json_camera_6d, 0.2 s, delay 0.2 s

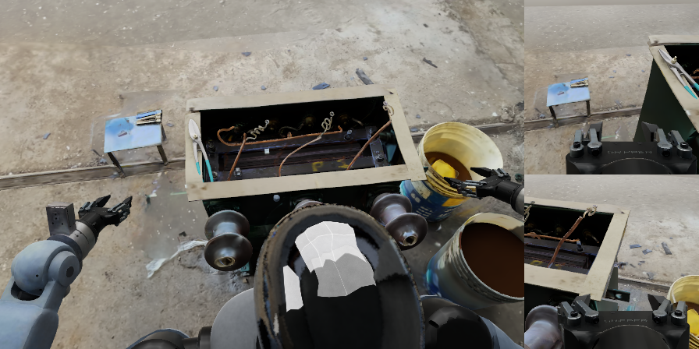R 514 -3 948, -29 -29 91, 93 -31 20, 82. L -359 59 913, 8 -36 93, 100 4 -7, 56. Camera 1545, 0 -50 -86
{"right": {"position": [0.514, -0.003, 0.948], "rotation": [-0.221, -0.906, -0.362, 0.930, -0.307, 0.200], "gripper": 0.082}, "left": {"position": [-0.359, 0.059, 0.913], "rotation": [0.010, -0.933, -0.360, 0.997, 0.037, -0.068], "gripper": 0.056}}

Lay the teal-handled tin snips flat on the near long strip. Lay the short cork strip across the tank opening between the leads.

{"right": {"position": [0.490, -0.017, 0.964], "rotation": [-0.191, -0.924, -0.332, 0.952, -0.257, 0.165], "gripper": 0.074}, "left": {"position": [-0.305, 0.028, 0.935], "rotation": [-0.053, -0.946, -0.320, 0.999, -0.048, -0.023], "gripper": 0.041}}
